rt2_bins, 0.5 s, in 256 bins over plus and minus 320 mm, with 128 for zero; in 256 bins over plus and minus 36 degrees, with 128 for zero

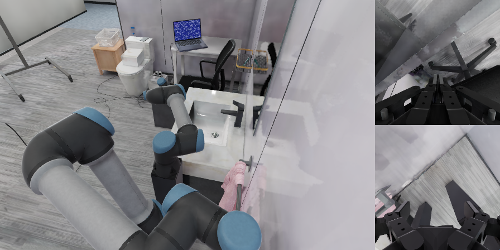R 324 -245 878, -1 0 -100, -64 -77 1, 85. L -213 1155 345, 30 36 -88, -77 64 1, 1. Camera 269 -397 1557, -16 70 -69, 97 23 0

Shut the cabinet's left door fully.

0 128 128 128 128 128 128 0 128 128 128 128 128 128 254
